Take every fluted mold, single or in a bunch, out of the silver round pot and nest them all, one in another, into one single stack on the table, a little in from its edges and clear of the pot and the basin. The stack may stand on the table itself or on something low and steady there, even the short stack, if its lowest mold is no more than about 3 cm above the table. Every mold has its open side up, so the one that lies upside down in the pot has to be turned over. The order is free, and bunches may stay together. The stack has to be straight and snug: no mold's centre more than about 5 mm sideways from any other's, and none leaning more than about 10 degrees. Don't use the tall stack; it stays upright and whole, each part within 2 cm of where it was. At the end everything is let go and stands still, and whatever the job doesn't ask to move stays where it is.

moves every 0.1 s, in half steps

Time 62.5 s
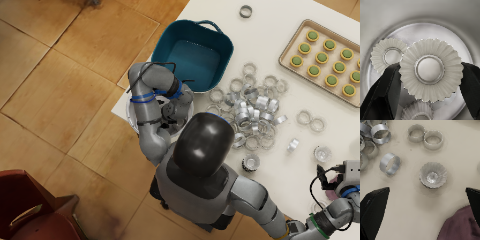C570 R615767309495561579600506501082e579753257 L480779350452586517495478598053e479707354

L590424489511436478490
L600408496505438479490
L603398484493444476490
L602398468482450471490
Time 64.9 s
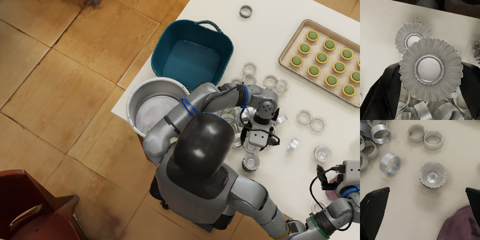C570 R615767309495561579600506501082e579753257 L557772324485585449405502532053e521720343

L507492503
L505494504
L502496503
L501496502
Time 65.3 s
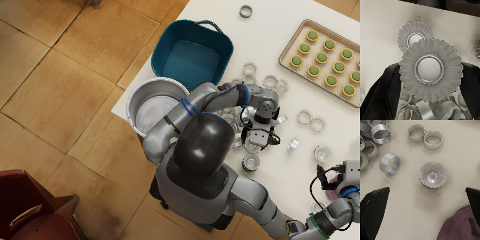C570 R615767309495561579600506501082e579753257 L558771324486585449405503531053e520720343

hold
hold
hold
hold
L502504479495494503490
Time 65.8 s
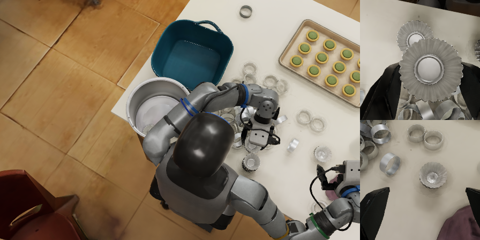C570 R615767309495561579600506501082e579753257 L558771324486585450405503532053e521719343

L505508458491486509490
L508516441486480512490
L508520434482476513490
L507528451487476509490
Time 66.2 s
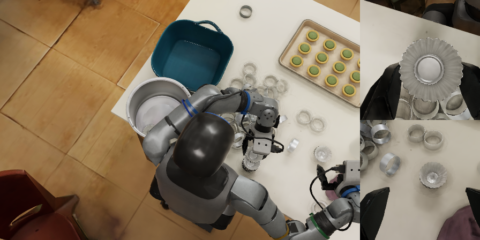C570 R615767309495561579600506501082e579753257 L559774316487581443402500521053e522719341

L504534468492478506490
L502532486497482502490
L499530496497486502490
L497520500497492502490
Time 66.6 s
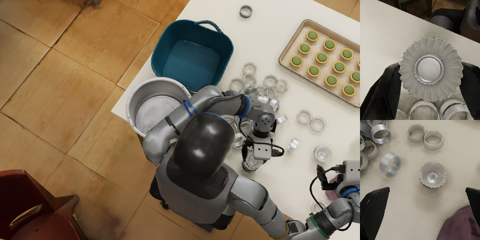C570 R615767309495561579600506501082e579753257 L559778314492580441401499512053e522719341

L497514500
L497508500
L497506500
L496506498
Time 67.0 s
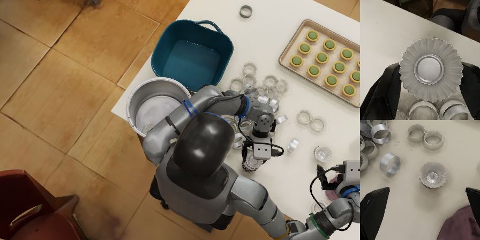C570 R615767309495561579600506501082e579753257 L559779314493580441401499511053e522720341

L496506498
L497506500
hold
hold
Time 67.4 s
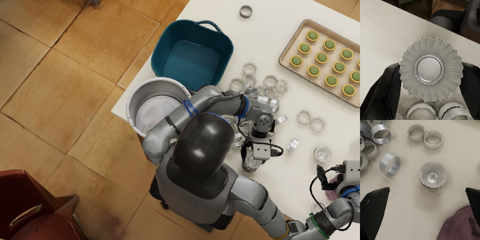C570 R615767309495561579600506501082e579753257 L559780313492580440401499511053e522720341

hold
hold
L500500500500500500514
L500500500500500500512
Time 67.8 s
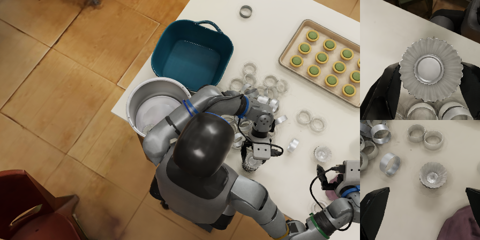C570 R615767309495561579600506501082e579753257 L559780314492580440401499511059e522720341

L499500498500500500510
hold
hold
hold
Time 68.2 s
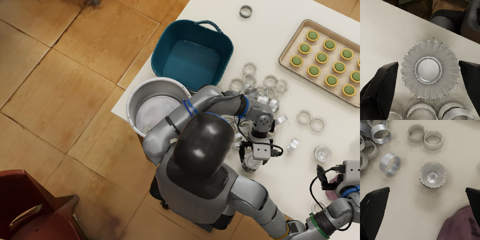C570 R615767309495561579600506501082e579753257 L559780313492580440401499511064e522720341

L500478500
L500458500
L503428518502500496500
L507410534503500491500
